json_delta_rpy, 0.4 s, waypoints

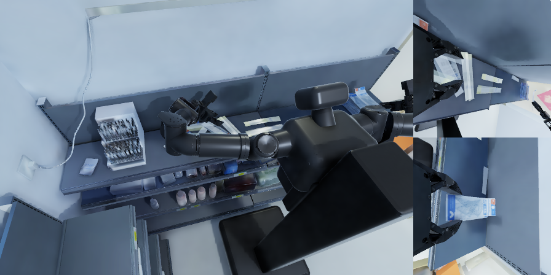R 285 -687 134, 69 4 -72, 6 -100 -1, 76. L 433 242 95, 18 -68 -71, -97 -26 0, 66. Camera -367 512 1027, 59 -14 -80, -23 -97 0

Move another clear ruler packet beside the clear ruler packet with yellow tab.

{"right": {"position": {"x": 20.3, "y": -8.0, "z": -12.9}, "rotation": {"roll": 0.0, "pitch": -0.1, "yaw": -0.1}, "grip": 0.60}, "left": {"position": {"x": 12.8, "y": -0.9, "z": -19.5}, "grip": 0.46}}
